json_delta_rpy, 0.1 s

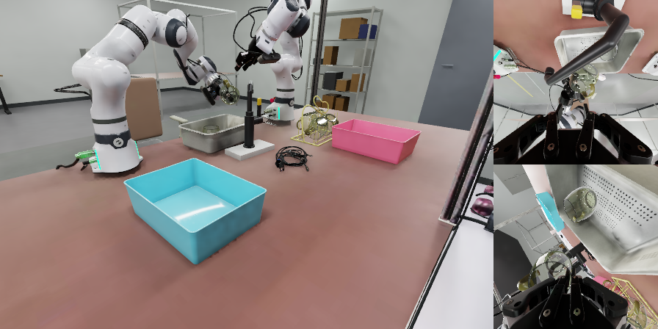R 16 51 212, 92 -28 -28, -8 58 -81, 8. L 85 55 363, -74 -3 -67, 5 -100 -1, 46. Camera 990 -823 429, -64 65 -40, 71 70 1

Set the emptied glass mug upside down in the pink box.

{"right": {"position": {"x": -0.4, "y": -0.1, "z": 1.0}, "rotation": {"roll": -1.2, "pitch": -1.6, "yaw": 0.6}, "grip": 0.00}, "left": {"position": {"x": -4.1, "y": -2.3, "z": 1.3}, "rotation": {"roll": 0.6, "pitch": -0.4, "yaw": -1.6}}}
